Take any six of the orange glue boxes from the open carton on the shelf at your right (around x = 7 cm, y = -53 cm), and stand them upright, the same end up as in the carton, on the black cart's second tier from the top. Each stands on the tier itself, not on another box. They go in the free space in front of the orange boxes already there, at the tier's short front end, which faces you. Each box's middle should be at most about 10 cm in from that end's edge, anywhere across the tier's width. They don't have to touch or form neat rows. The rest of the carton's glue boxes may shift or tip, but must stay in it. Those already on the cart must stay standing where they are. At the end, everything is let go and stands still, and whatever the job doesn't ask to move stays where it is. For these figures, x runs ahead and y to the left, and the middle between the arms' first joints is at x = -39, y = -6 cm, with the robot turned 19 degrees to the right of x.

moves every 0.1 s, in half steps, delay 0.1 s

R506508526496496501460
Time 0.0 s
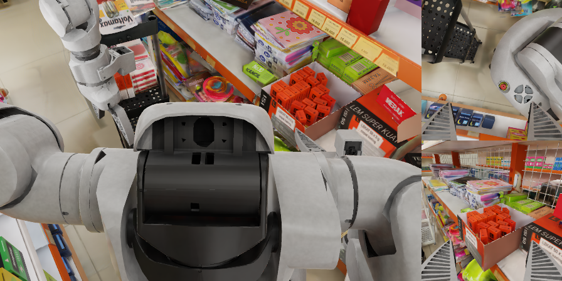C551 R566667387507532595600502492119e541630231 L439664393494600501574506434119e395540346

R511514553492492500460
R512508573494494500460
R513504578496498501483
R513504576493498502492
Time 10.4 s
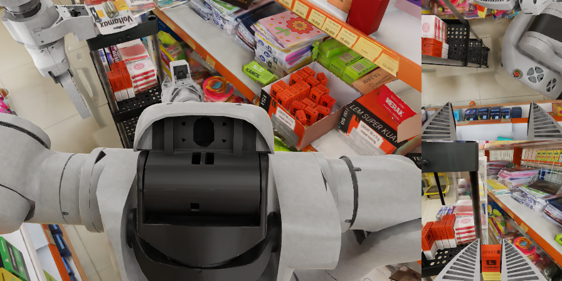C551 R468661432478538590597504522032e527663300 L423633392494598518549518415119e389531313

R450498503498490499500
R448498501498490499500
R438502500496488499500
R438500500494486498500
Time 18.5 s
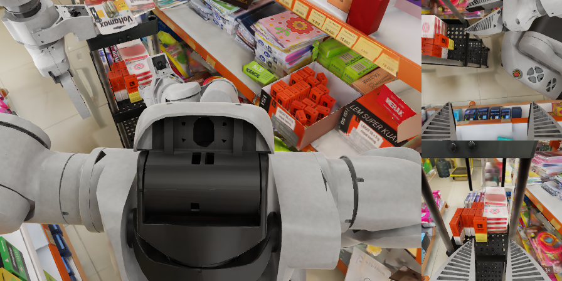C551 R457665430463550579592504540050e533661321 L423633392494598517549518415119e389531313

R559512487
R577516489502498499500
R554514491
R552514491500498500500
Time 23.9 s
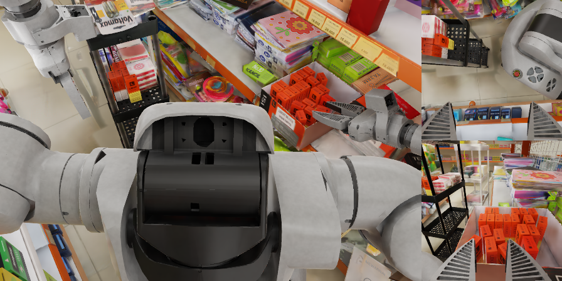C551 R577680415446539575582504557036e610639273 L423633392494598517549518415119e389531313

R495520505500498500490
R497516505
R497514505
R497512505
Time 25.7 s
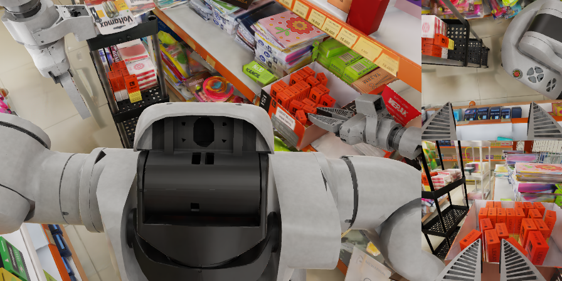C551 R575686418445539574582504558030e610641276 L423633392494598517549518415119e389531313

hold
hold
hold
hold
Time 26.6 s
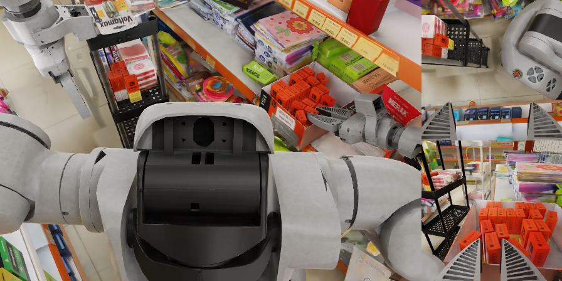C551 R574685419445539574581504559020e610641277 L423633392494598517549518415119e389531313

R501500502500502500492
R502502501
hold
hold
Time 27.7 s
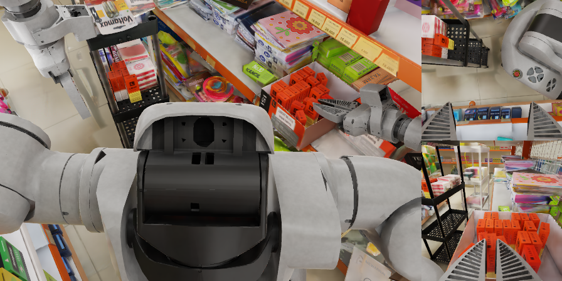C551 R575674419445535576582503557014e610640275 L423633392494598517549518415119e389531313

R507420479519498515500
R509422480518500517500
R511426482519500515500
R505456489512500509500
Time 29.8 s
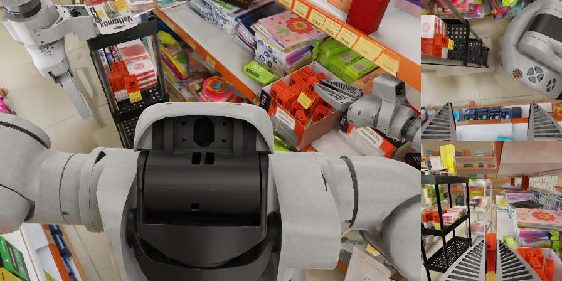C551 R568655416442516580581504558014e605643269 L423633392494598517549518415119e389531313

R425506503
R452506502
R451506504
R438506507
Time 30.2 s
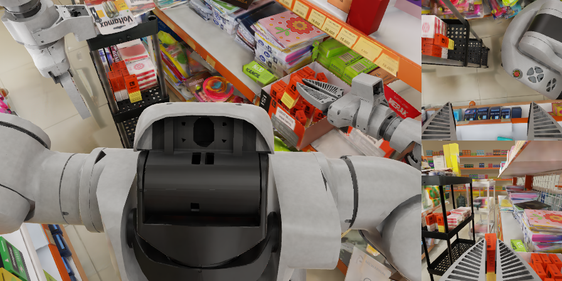C551 R556656416442516580581505558014e604644268 L423633392494598517549518415119e389531313

R426500506499502498500
R451500506
R449504505
R438508507497502495500
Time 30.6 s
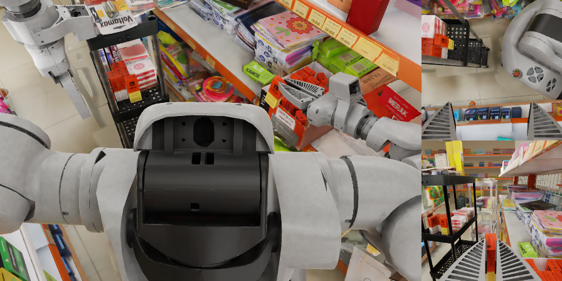C551 R544656417442517580582506558014e603645270 L423633392494598517549518415119e389531313

R428504508497500495500
R451502506
R453502506499500496500
R438510507495502495500
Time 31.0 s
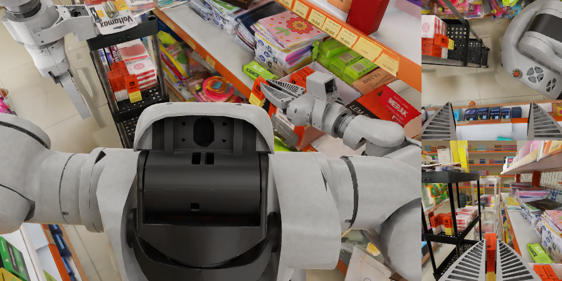C551 R532657418443520580582505557014e603647274 L423633392494598517549518415119e389531313

R428506508495500495500e489526543
R452500508e488522532
R456496511499502496500
R442506510497502495500
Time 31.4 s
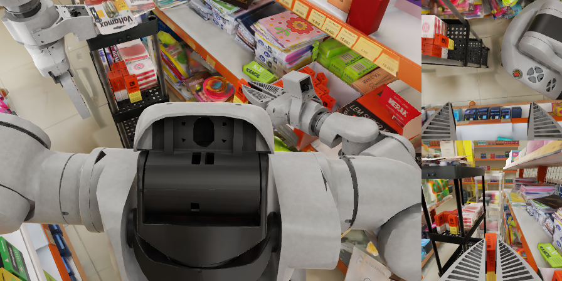C551 R520659419444524579582505557014e602651281 L423633392494598517549518415119e389531313

R428502508497500495500
R456496509
R456492511501502498500
R438504509497502497500
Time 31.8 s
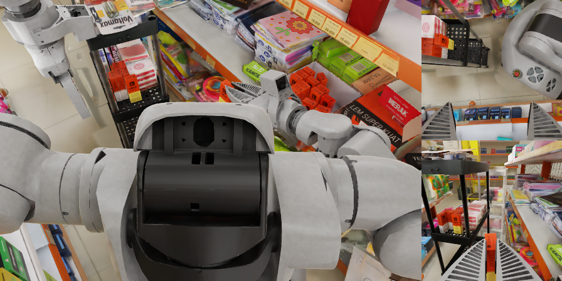C551 R509660419445527579582505556014e598655289 L423633392494598517549518415119e389531313

R429498510497502495500
R455490513
R453490513
R438502509499500498500
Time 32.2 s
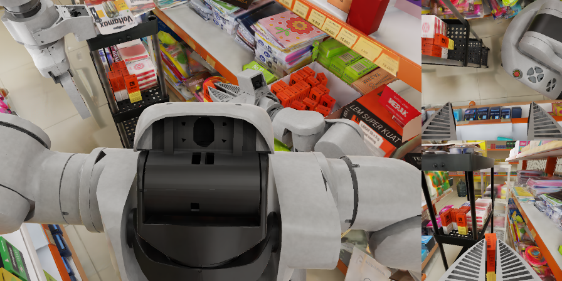C551 R496661420445530578583505556014e590661298 L423633392494598517549518415119e389531313

R432500513497502495500
R459492514
R455492513
R439504511499502498500
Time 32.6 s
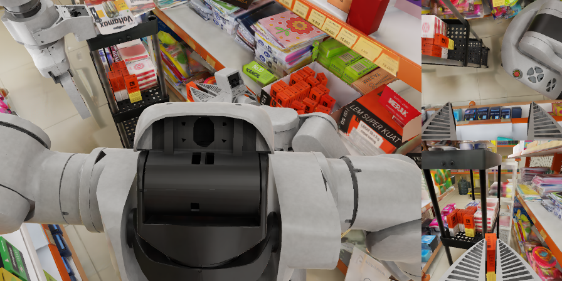C551 R485662421446532578583505556014e580665306 L423633392494598517549518415119e389531313

R431500513e423516540
R455494513
R454496511499502498500
R444502510
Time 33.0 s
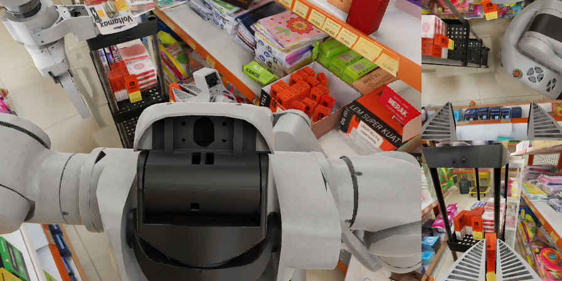C551 R473663422447534577583505555014e569667311 L423633392494598517549518415119e389531313

R427498510499500496500
R456498511
R454496511
R442502510499504496500e455492532
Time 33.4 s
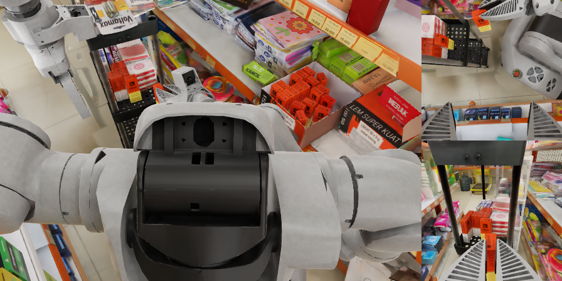C551 R461664423447536577583505555014e558667316 L423633392494598517549518415119e389531313

R429498510e443490535
R451490512
R454494519500500500500
R443500527
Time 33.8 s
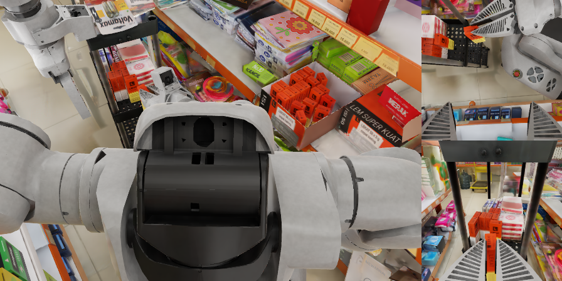C551 R450665424448539576584505555014e550665321 L423633392494598517549518415119e389531313

R440496526501502498500
R450496541
R454498556
R473494540
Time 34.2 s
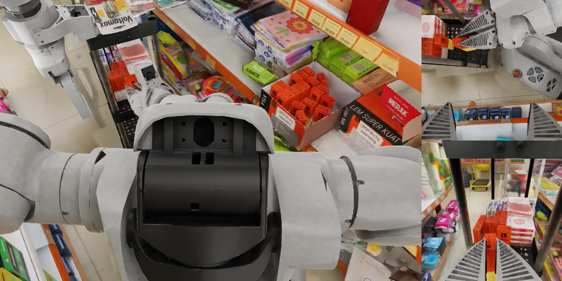C551 R439667432449540576584505554014e542662326 L423633392494598517549518415119e389531313

R475494539
R466502551
R466512551
R472518542
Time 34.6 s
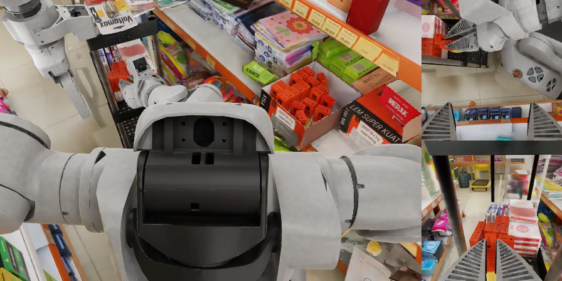C551 R433668440449539576584505554014e538659332 L423633392494598517549518415119e389531313

R476526535
R482524530
R489514520
R490512514
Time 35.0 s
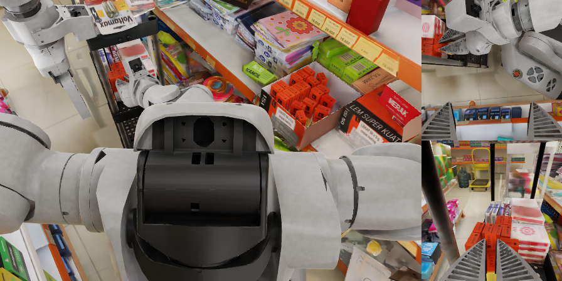C551 R430674446449539576584506554014e537657335 L423633392494598517549518415119e389531313

R488514513
R491514512
R493508511
R494508507
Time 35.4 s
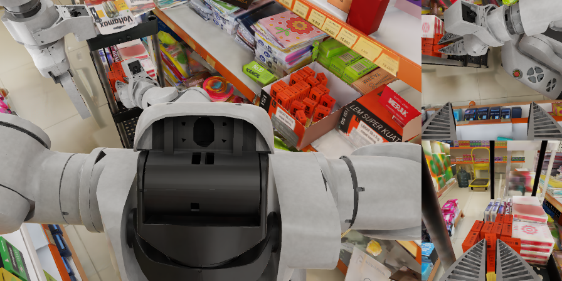C551 R429677448449539576584506554014e536656335 L423633392494598517549518415119e389531313

R497506505
R497506503
R498506501
R498508501
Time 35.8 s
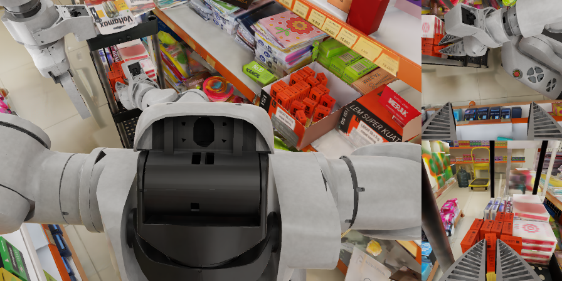C551 R428679448449539576584506554014e536656335 L423633392494598517549518415119e389531313

R498508501
R500504500
hold
hold
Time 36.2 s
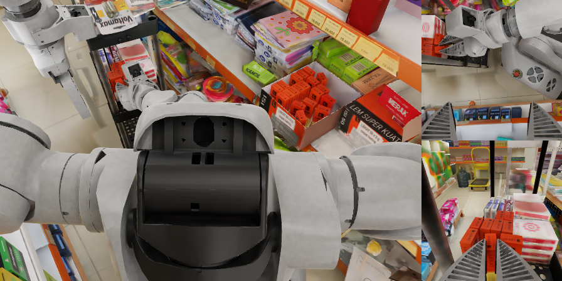C551 R428680449449539577584505554014e536657335 L423633392494598517549518415119e389531313

hold
hold
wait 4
R500500500501500498512
R500500500501500498512
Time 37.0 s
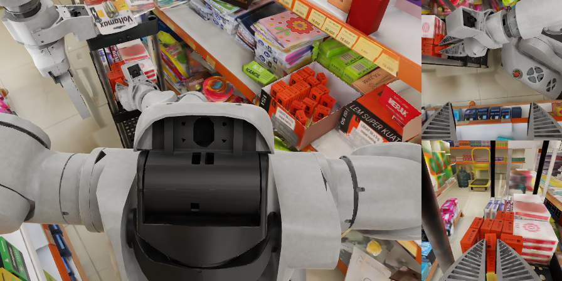C551 R428680448449539577584504554018e536657335 L423633392494598517549518415119e389531313

R499500502500500500507
hold
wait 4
R503484497
R506470491
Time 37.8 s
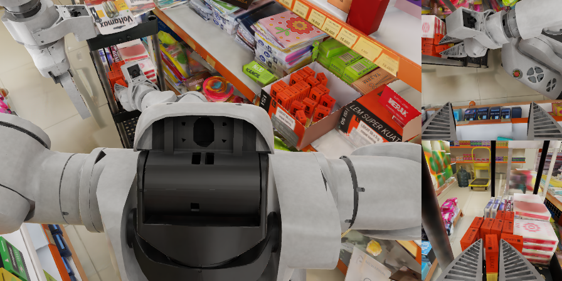C551 R428679448449539577584504554025e536657335 L423633392494598517549518415119e389531313

R523464469
R536464449
R541476438
R541482438
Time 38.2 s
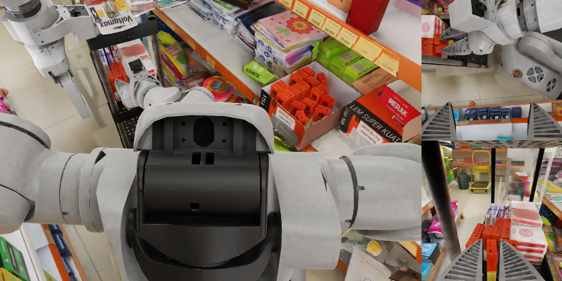C551 R433670441449537577584503554025e539659332 L423633392494598517549518415119e389531313

R538486440
R552490452
R564496461496502499500
R569502466e530518462
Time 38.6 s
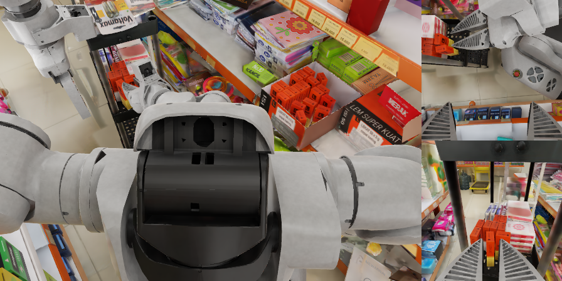C551 R443665432449538578585504553025e545663326 L423633392494598517549518415119e389531313

R568510476498504499526
R572518486498504499526
R575520491498504499514
R548516490
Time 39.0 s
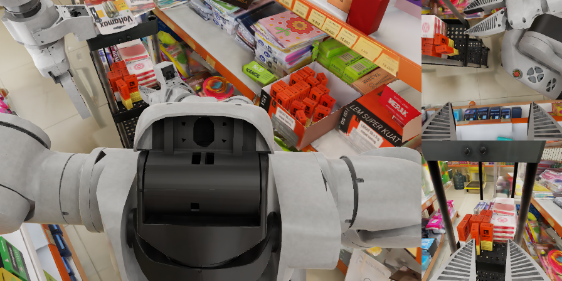C551 R458665430452537579586503550049e552666321 L423633392494598517549518415119e389531313

R548516490496502499500
R562514493
R572518492498502499500e563502481
R548518490e549500488
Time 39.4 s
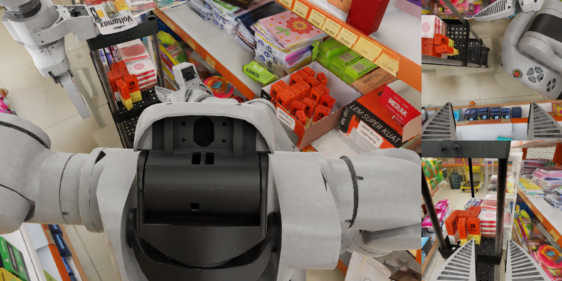C551 R469667430454538580587504549050e560667318 L423633392494598517549518415119e389531313

R551514495498504499500
R565510496
R572514492498504501500
R546514489
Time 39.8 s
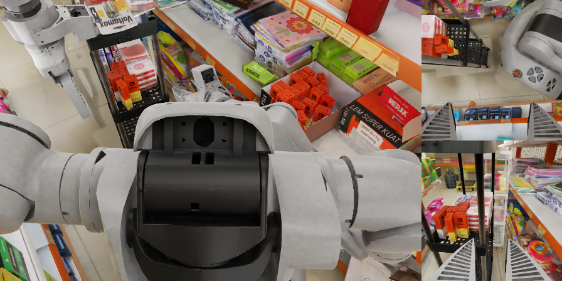C551 R482668431456538582589503546050e569666314 L423633392494598517549518415119e389531313

R544514489498502499500
R560510493
R570514491498504499500
R546514489
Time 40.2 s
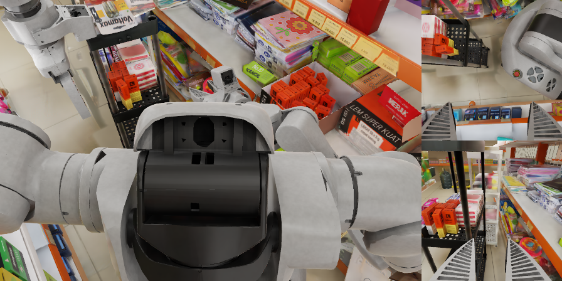C551 R494669431459538583590503543050e577665309 L423633392494598517549518415119e389531313

R544514489e540490475
R560512493498502501500
R570516491498504501500
R543514486
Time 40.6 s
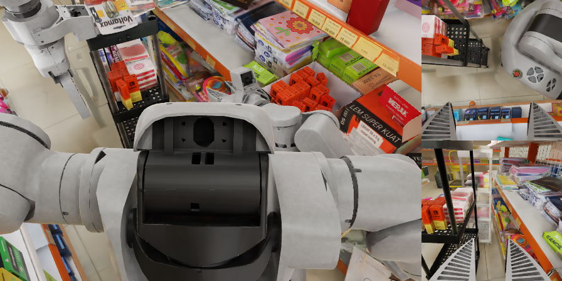C551 R505670431461538584591503541050e585663304 L423633392494598517549518415119e389531313

R545516487496502499500
R558512490
R568514491498504501500
R542516488
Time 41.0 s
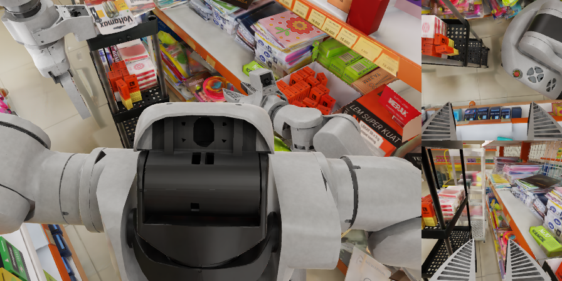C551 R518670431463538585592503539050e592660298 L423633392494598517549518415119e389531313

R540518488
R560512493498502501500
R570516491498504499500
R542518488
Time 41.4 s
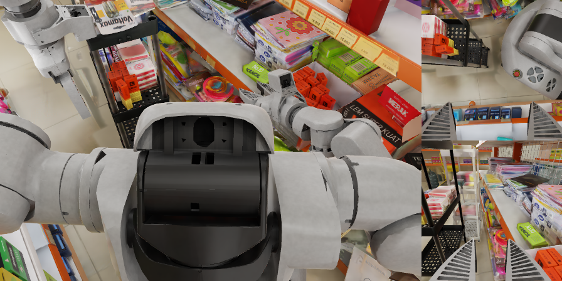C551 R529671431465537586593503537050e597656292 L423633392494598517549518415119e389531313

R544518489496502501500
R564514494498504501500
R570518491498504501500
R544518489
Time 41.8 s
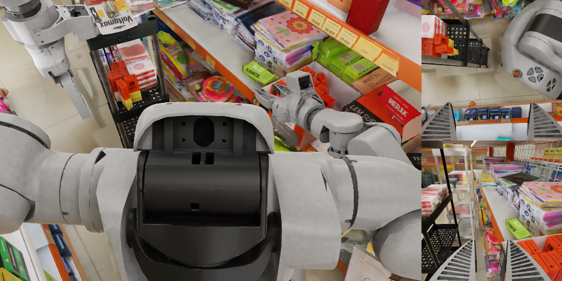C551 R540672430466538586594504535050e601653286 L423633392494598517549518415119e389531313

R548516492496502499500e502494476
R564512494498504499500e503492474
R574518493498506499500
R570518491
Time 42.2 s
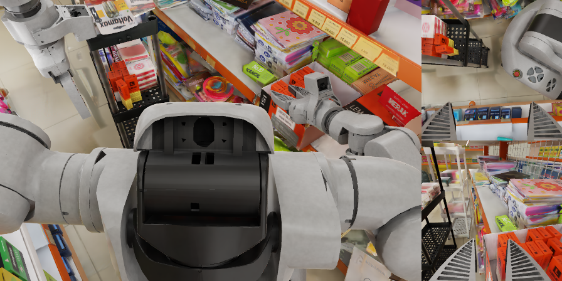C551 R552673430469538587595504532050e602651281 L423633392494598517549518415119e389531313

R572518494498504499500
R567516495
R567516495498504499500
R572514494498506499500
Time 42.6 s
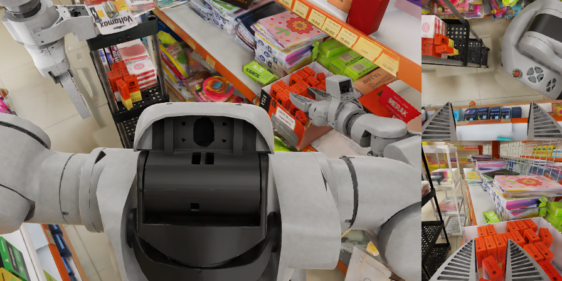C551 R566675430471538588595504530050e604648277 L423633392494598517549518415119e389531313

R564514494
R557514494498504499500
R555512496
R549510496500504500500
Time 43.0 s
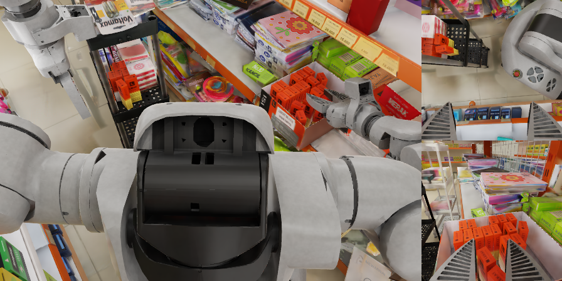C551 R578677430474539588596504527050e604646275 L423633392494598517549518415119e389531313

R540508496
R526506496
R521504497
R521504497
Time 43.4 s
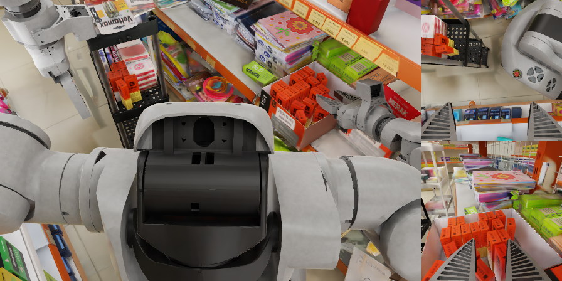C551 R584678430475538589597504526050e605646274 L423633392494598517549518415119e389531313

R519504497
R518504496498502499500
R515502498
R513504497
